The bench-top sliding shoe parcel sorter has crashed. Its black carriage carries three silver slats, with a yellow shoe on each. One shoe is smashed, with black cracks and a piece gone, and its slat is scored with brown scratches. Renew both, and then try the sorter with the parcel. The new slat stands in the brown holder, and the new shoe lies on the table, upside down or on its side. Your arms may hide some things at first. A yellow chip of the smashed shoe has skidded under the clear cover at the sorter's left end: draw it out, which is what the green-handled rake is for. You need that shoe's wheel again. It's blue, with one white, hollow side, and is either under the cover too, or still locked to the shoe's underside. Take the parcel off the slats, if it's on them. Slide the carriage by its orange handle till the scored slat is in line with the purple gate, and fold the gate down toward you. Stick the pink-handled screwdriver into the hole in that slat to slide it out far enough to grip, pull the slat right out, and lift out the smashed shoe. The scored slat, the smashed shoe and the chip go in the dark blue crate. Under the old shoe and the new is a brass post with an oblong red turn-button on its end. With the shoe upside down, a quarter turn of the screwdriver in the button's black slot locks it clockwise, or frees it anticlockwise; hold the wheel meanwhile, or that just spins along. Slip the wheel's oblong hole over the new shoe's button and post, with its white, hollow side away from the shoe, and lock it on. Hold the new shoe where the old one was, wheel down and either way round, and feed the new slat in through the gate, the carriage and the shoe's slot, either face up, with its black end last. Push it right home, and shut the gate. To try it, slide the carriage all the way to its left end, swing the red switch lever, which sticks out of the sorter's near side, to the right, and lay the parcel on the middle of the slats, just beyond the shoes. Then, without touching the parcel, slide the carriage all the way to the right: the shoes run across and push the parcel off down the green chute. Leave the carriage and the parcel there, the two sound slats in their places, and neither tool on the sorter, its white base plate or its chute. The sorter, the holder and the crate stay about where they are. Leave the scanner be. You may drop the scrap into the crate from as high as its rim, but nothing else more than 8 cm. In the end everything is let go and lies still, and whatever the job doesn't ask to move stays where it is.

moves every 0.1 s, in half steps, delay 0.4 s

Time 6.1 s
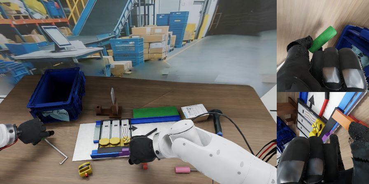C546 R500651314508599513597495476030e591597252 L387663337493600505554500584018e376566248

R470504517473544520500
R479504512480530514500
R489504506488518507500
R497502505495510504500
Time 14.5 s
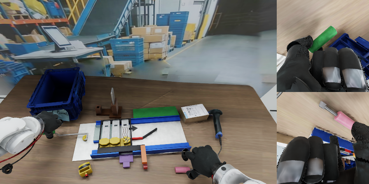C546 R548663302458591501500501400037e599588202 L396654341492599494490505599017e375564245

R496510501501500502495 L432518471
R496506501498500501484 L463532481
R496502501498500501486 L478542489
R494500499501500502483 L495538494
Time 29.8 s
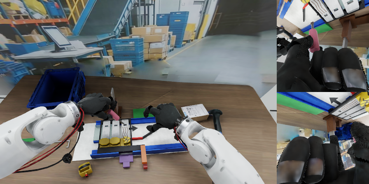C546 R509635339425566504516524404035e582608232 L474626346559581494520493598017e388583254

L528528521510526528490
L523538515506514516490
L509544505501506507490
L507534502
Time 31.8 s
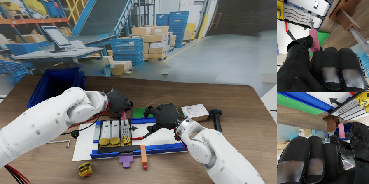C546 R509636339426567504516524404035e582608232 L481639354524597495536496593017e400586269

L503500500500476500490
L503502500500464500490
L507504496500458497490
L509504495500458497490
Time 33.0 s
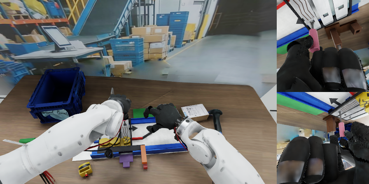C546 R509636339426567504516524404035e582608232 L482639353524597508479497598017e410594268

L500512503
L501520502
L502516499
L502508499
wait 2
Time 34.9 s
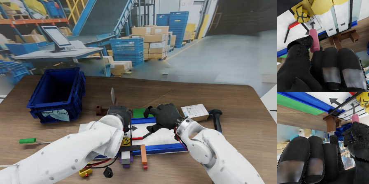C546 R509636339426567504517524404035e582608232 L483642339524597508479497598017e407597261

L466420546503524500490
L430424581506538501490e446452503
L413436598504554499490e444444505
L386458613504552502490
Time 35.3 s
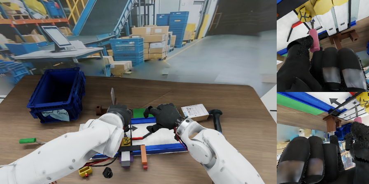C546 R509636339426567504517524404035e582608232 L483635339525597504483500599017e404594262

L381472617504548502490
L383498612503544500490
L387514611503542500490
L412534585500532503490
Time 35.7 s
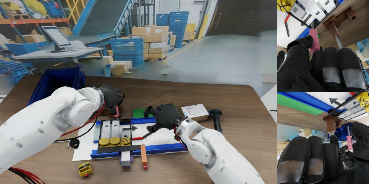C546 R509636339426567504517524404035e582608232 L469624355525597496522498597017e397585265

L437540565498522501490
L470538535499510498490
L487534516
L498518504
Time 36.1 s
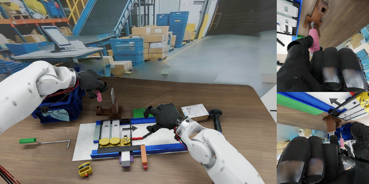C546 R509636339426567504517524404035e582608232 L449627375522597490553497585017e399577275

L500506503e499490506
Le497490503
L494498502
L494496502
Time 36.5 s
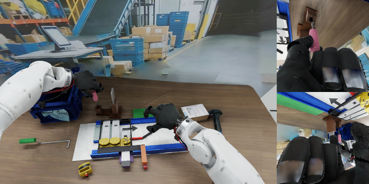C546 R509636339426567504517524404035e582608232 L445634379522597488556497582017e406574282

L496496501
hold
hold
hold
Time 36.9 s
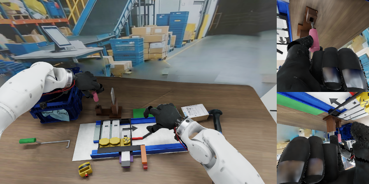C546 R509636339426567504517524404035e582608232 L445634379522597488556497583017e406574283

hold
L499502498
L498506494497500497490
L498514494
L499522496
L503524497
L503524497e506494508
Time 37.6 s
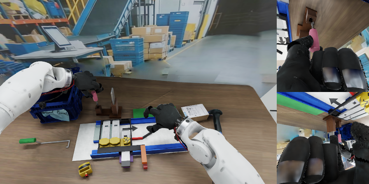C546 R509636339426567504517524404035e582608232 L444634379523597488556497583017e406574283

L503514497e502492506
L499506498
hold
hold
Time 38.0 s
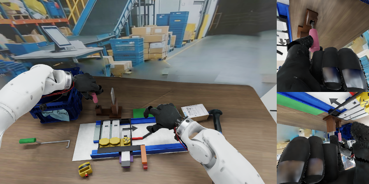C546 R509636339426567504517524404035e582608232 L445638378524596488556496583017e407574283

hold
hold
L500520500
L500544500
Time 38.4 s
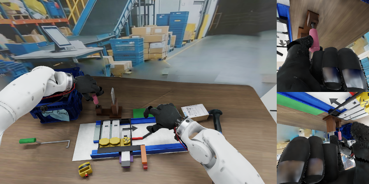C546 R509636339426567504517524404035e582608232 L444639378524596488556497583017e408574284

L500546497
L500538497
L497520500500500500514
L495506504
L491498508500500500515
L492498506498500501506
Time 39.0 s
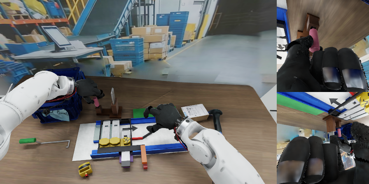C546 R509636339426567504517524404035e582608232 L444646378524596488556497583017e412574285

L497474503498500501506
L500448500
L509452482504506499500
L515474464504510502500e435488468
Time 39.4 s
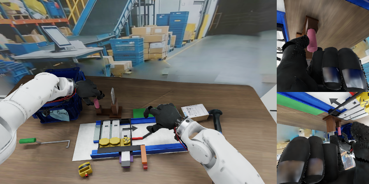C546 R509636339426567504517524404035e582608232 L443646379524596488556497583029e413574286

L531504428507520505506e426490455
L538522401510528512506
L551530383510532510506
L554530377510532510500
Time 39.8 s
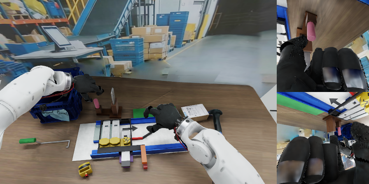C546 R509636339426567504517524404035e582608232 L445637376523597490560495580034e402572280

L560528378510532510505
L562528381510532510500
L568530384513536510500
L570532387515538511500
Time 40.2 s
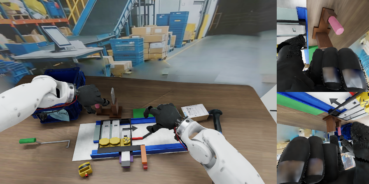C546 R509636339426567504517524404035e582608232 L453641357514599494574493567040e392571272

L577532389515544511505
L577534392517548514505
L573530409515542511500
L567526421512536508500
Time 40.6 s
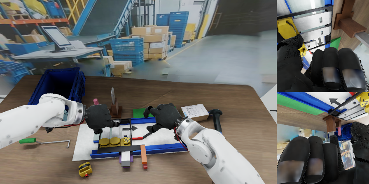C546 R509636339426567504517524404035e582608232 L467646335506600503588494546043e387572265

L548518448509524505500
L532512463505516503500
L513506484503508503500
L506502492
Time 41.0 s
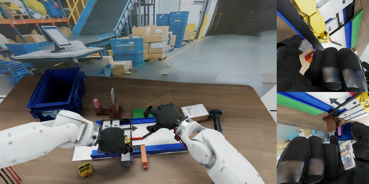C546 R509636339426567504517524404035e582608232 L481653317499599516599499515047e388574266

hold
hold
hold
L501528494
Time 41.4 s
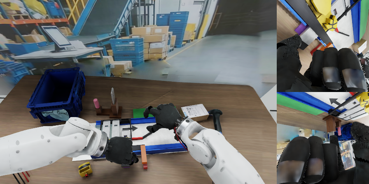C546 R509636339426567504517524404035e582608232 L484654314498598518599500510047e390576266

L501554492
L500560487
L498548488
L499526493497500500486
L499512496497498500486
L502504499500500500483
